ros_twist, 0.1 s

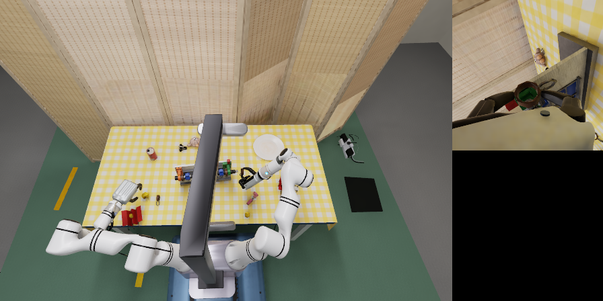R 431 -172 191, 81 51 -29, -46 25 -85, 36, tips -7 71 134, -6 129 141, -14 89 85, -32 88 81, -51 93 79. L 331 373 193, 19 -32 -93, 87 -39 31, 34, tips 13 67 134, 16 124 141, 20 86 84, 37 87 77, 56 94 73. Camera -163 -44 1365, 53 -3 -85, -5 -100 1

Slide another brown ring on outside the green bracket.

right_twist: {linear: {x: -0.004, y: 0.028, z: 0.003}, angular: {x: -0.22, y: -0.37, z: 0.39}}
right_gripper: {position: 0.000}
right_thumb: {thumb_x: 0.000, thumb_y: 0.000, thumb_z: 0.000}
right_index: {index_x: 0.000, index_y: 0.000, index_z: 0.000}
right_middle: {middle_x: 0.000, middle_y: 0.000, middle_z: 0.000}
right_ring: {ring_x: 0.000, ring_y: 0.000, ring_z: 0.000}
right_little: {little_x: 0.000, little_y: 0.000, little_z: 0.000}
left_twist: {linear: {x: 0.000, y: 0.000, z: 0.000}, angular: {x: 0.00, y: 0.00, z: 0.00}}
left_gripper: {position: 0.037}
left_thumb: {thumb_x: 0.000, thumb_y: 0.000, thumb_z: 0.000}
left_index: {index_x: 0.000, index_y: 0.000, index_z: 0.000}
left_middle: {middle_x: 0.000, middle_y: 0.000, middle_z: 0.000}
left_ring: {ring_x: 0.000, ring_y: 0.000, ring_z: 0.000}
left_little: {little_x: 0.000, little_y: 0.000, little_z: 0.000}
